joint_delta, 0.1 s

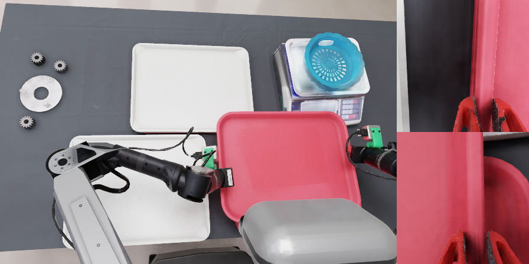R joints 23 92 -40 -41 -64 65, 347 -415 161, 47 -1 -88, -3 -100 -1, 11. L joints -23 150 -36 39 77 -116, 280 24 155, 16 -46 -87, -1 -89 46, 9. Camera 183 206 1010, 27 -14 -95, -7 -99 13

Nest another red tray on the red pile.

R480470500496524482489 L515533504518525477491
